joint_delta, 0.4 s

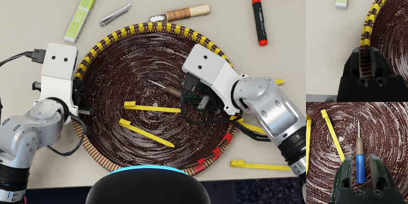R joints -45 -43 35 2 31 42 37, 336 -59 47, 33 66 -67, 89 -46 -2, 25. L joints -28 36 -5 -13 -62 67 29, 352 154 47, 73 -12 -67, -17 -99 0, 14. Camera -2 0 864, 36 1 -93, 1 -100 -1

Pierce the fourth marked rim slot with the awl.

R485576544626450413507501 L500500500500500500500486
